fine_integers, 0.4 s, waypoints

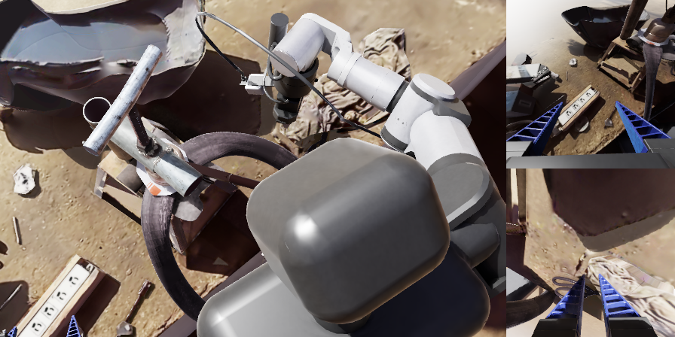R 396 -230 61, -7 16 -98, 64 -75 -17, 27. L 237 415 246, 75 -30 -59, -37 -93 1, 103. Camera 45 91 1168, 25 -16 -95, -53 -85 0
39617,-22959,6054,-27830,-10207,114,2748,23710,41520,24593,26068,-4932,13218,10340

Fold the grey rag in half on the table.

39045,-22336,3390,-27739,-10438,1012,2734,23710,41520,24593,26068,-4932,13218,10340
